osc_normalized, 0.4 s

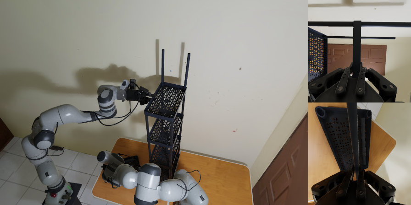R 256 44 113, 44 -20 -87, 87 32 37, 16. L 337 -201 771, -4 -100 0, 0 0 100, 28. Camera -585 -351 1545, 74 12 -66, 15 -99 -1

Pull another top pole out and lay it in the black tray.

[0.051, -0.002, -0.144, -0.023, 0.010, 0.015, 1.00, 0.000, 0.000, 0.000, 0.000, 0.000, 0.000, 0.99]
